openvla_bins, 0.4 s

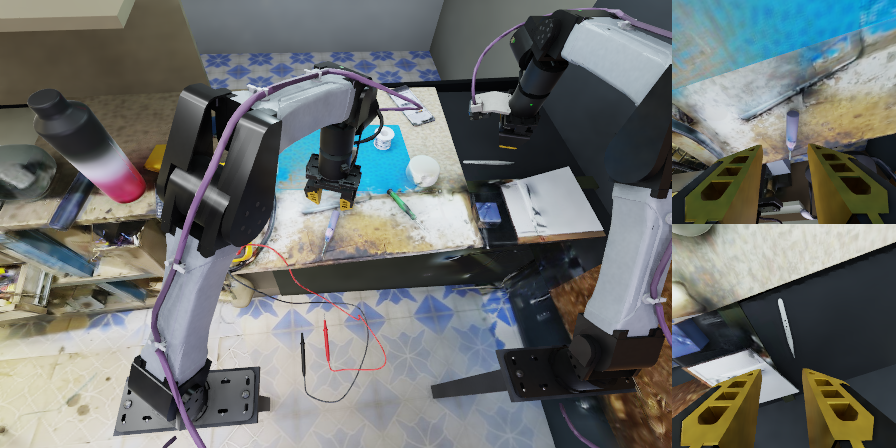R 382 -199 704, 8 42 90, 25 -88 39, 36. L -10 -46 637, -8 61 79, 97 24 -9, 41. Camera 584, 3 -51 -86

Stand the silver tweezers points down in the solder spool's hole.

125 128 149 120 125 107 86 128 129 129 127 128 128 110
